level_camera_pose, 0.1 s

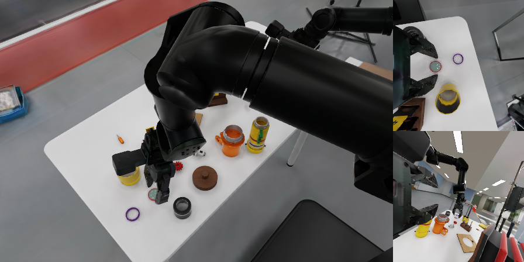R 222 560 676, -64 0 -77, -26 94 22, 57. L -133 777 390, -23 97 -13, -47 0 88, 56. Camera 789, 0 77 63, 100 0 0
R555640419436500423474594522057 L467694347477597487453500588056

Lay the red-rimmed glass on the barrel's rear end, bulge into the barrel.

R555640419436500423474594522056 L467695348478597488453500588052
